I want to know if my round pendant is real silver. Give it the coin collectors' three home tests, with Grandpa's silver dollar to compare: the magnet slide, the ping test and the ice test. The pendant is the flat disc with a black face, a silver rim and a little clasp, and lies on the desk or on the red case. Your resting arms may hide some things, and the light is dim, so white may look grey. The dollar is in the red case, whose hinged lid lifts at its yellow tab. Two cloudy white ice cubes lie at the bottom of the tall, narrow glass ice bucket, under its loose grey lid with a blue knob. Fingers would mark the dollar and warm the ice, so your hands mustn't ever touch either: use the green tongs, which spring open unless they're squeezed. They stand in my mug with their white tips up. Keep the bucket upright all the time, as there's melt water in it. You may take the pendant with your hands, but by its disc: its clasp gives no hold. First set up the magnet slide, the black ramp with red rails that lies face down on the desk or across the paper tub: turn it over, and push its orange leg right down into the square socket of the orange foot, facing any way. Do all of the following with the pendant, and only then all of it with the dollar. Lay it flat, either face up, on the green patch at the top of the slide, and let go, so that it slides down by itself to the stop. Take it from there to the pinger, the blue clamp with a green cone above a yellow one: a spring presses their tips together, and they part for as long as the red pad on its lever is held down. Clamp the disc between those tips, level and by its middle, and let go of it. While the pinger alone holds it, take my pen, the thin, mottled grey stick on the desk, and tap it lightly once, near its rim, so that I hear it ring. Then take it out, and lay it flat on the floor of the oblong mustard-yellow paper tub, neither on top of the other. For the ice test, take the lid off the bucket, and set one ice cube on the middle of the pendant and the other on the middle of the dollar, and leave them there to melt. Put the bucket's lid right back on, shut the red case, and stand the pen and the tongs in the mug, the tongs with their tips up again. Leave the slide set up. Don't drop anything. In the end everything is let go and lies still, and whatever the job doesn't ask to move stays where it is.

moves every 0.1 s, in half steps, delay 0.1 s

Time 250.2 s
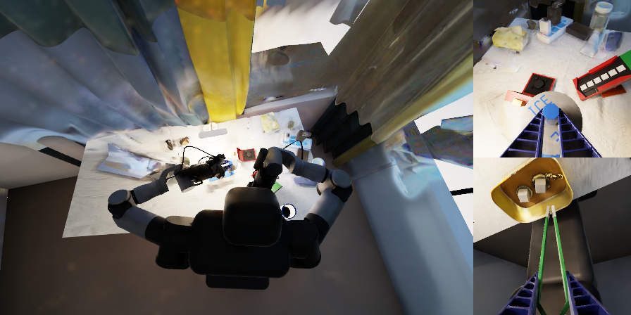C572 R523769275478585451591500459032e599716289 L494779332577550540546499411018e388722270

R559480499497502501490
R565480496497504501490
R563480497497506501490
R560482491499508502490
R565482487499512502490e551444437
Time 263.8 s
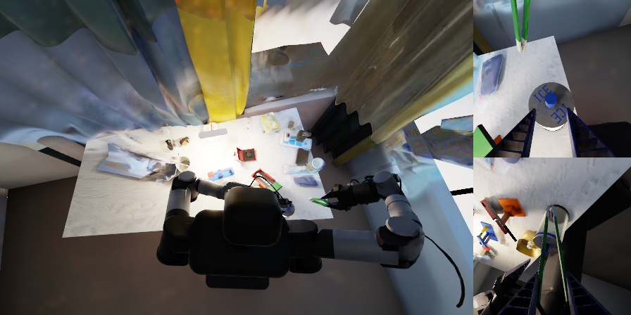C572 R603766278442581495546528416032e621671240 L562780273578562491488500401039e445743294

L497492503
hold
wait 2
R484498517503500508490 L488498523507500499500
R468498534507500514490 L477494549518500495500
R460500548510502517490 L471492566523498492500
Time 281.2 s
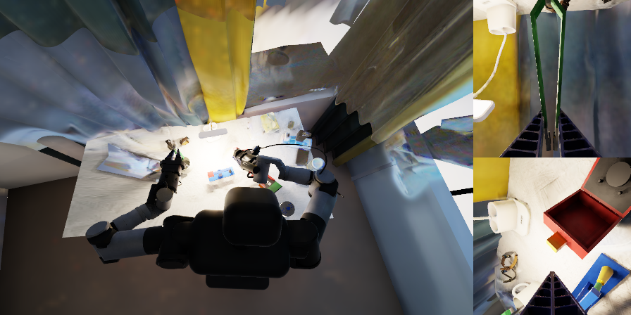C572 R496794346459576550548565440000e588726292 L423765348503535594400500503018e380714238

hold
R488522512 L503522503497504501490
R479542524500502500500 L505548509495506502490
R484546528 L502566505
R490542528 L501570503
R496526520 L500550500
R516500509 L498544499
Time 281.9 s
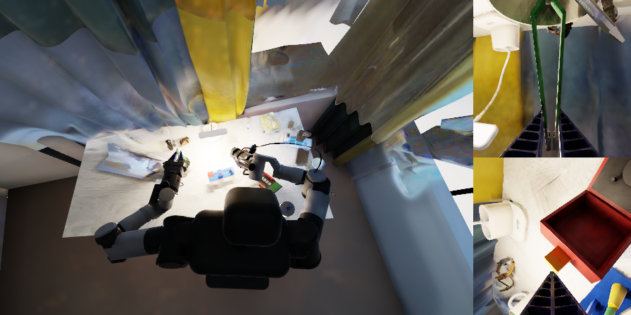C572 R492803352460576551547565440000e583730292 L423778349505537593400499506018e383722237

R532478507 L502552501
R540472509 L501552498
R538472508e533488490 L500536500
R538478508e532490486 L501516503
R543482508 L502506501
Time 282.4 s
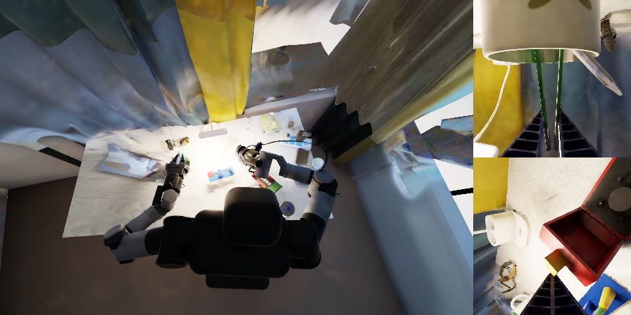C572 R501798353460576551547564440000e589726291 L423788349505537593400499506018e386730236

R545488507
R544492508
R545498507
R547502507
R549500502
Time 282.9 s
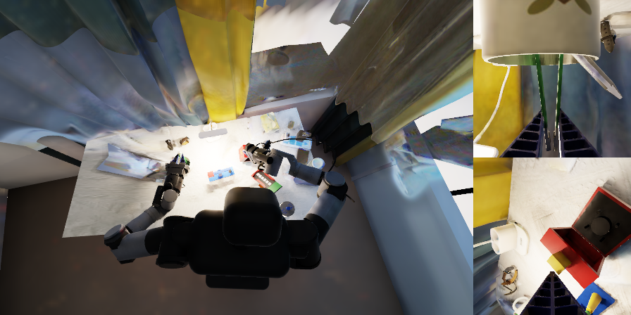C572 R512796355460576551547565440000e598721288 L423788349505537593400499506018e387731236

R551494498
R539470486500502500514e535484476
R525450474500500500508e535480474
R516442472500498500505
R523452473500500500532
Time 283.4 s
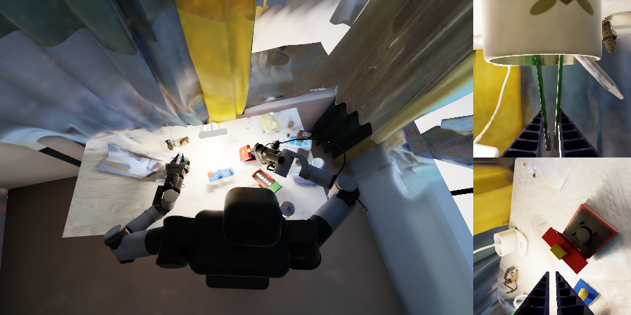C572 R523789352461577551547564439009e606716282 L423789349505537593400499506018e387731236

R520458474502500501533
R519468476500500500520
R516474479
R511480485
R507484488502500501520
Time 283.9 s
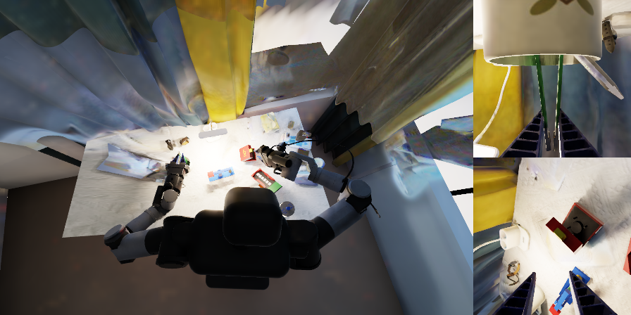C572 R528780346461577551547564439040e612708277 L423789349505537593400499506018e387731236

R508488491500500500520
R508490492500500500511
R504488495
R504490495
R504492495
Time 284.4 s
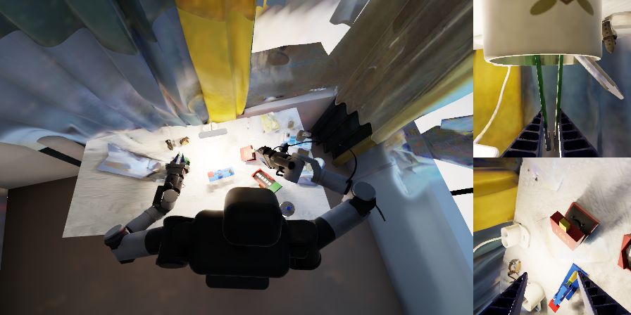C572 R530777344461577551547564440059e615706275 L423789349505537593400499506018e387731236

R504492495
R504492495
R503494497
hold
hold
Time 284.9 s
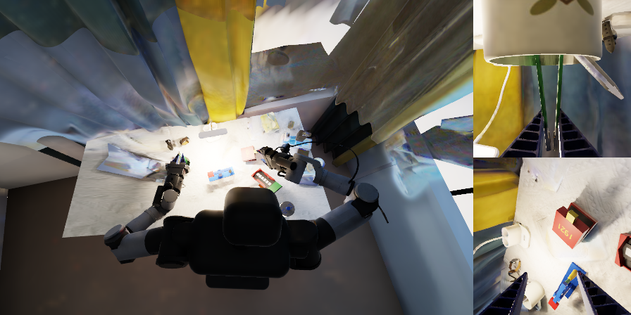C572 R531776343461577551547564439059e616704274 L423789349505537593400499506018e387731236

hold
hold
hold
hold
hold
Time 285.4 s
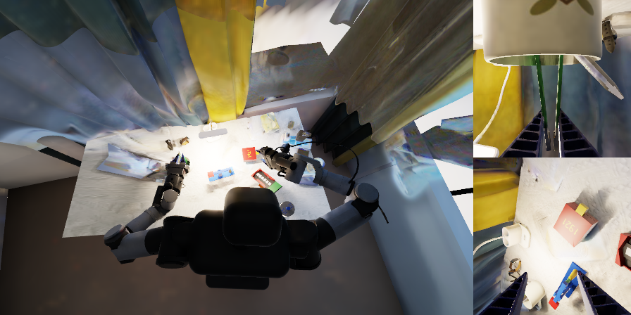C572 R531776343461577551547564440059e616704274 L423789349505537593400499506018e387731236

hold
hold
L500502500
hold
L500502500498500499540
L500502500498500499540
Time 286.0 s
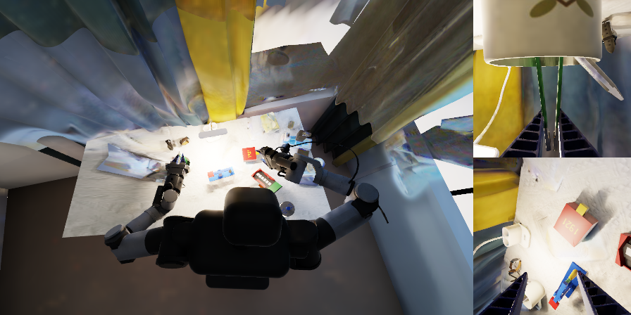C572 R531776343461577551547564440059e616704274 L423789349505537593400499506022e387731236

L500500500500500500540
L500498500501500498531
L500500500501500498517
L498500499500500500507
hold
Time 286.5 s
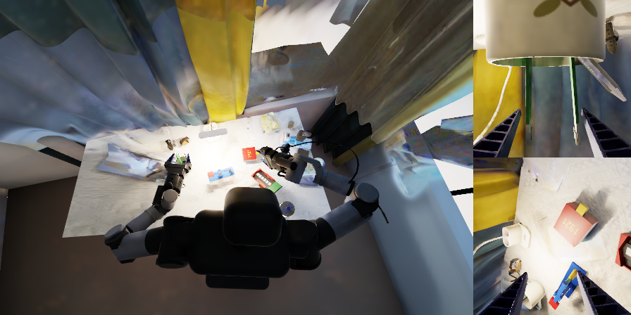C572 R531776343461577551547564440059e616704274 L424789349506537593400500506076e387731235

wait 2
L496488483
L496474470
L498464460
L499460456
L498460454
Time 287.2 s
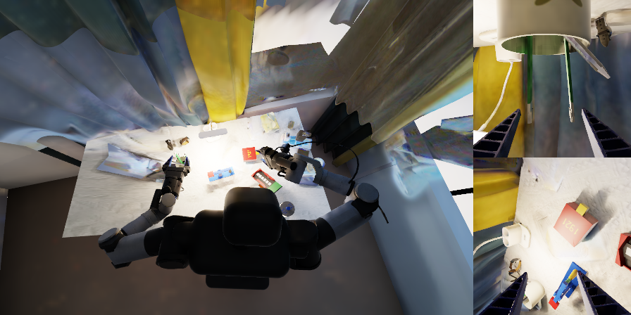C572 R531776343461577551547564440059e616704274 L423783342506537593400499506077e384725232

L498460454
L500466461
L500474470
L498486484
L500496496
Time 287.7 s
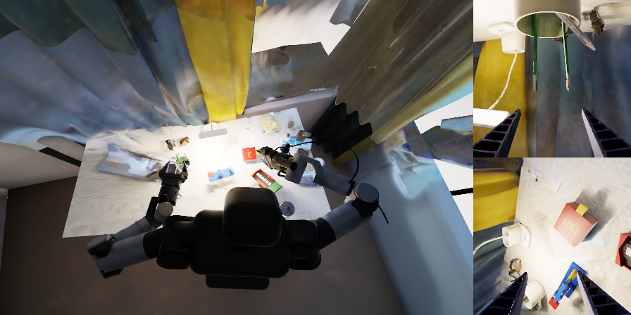C572 R531776343461577551547564440059e616704274 L422775333506537593400500506077e381714227

hold
hold
hold
hold
hold
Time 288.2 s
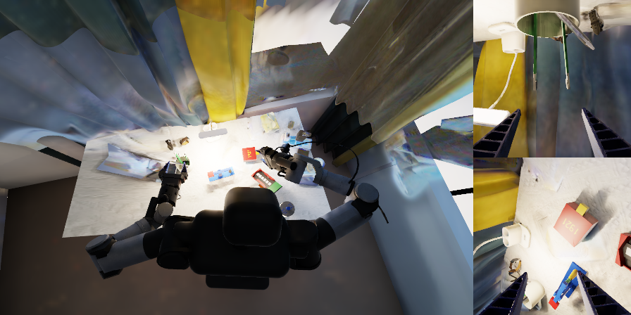C572 R531776343461577551547564440059e616704274 L422775333506537593400500506077e381713226

hold
hold
hold
hold
hold
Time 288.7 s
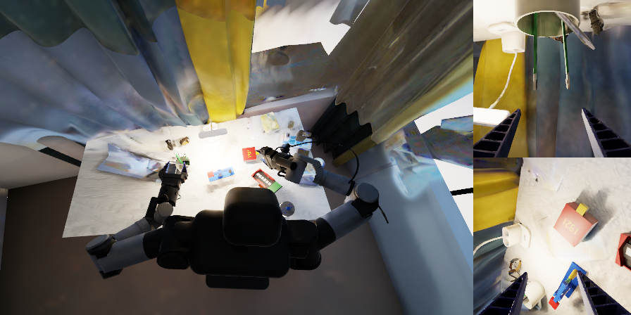C572 R531776343461577551547564440059e616704274 L422775333506537593400500506077e381713226

hold
hold
hold
hold
hold
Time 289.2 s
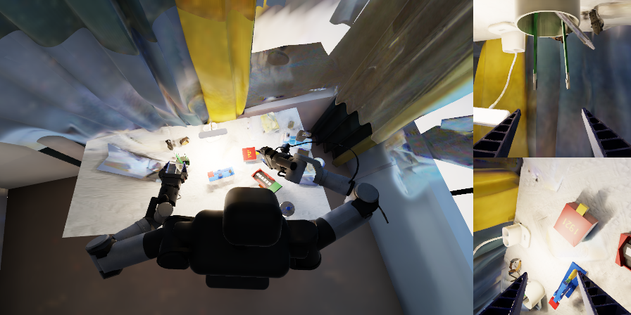C572 R531776343461577551547564440059e616704274 L422775333506537593400500506077e381713226

done
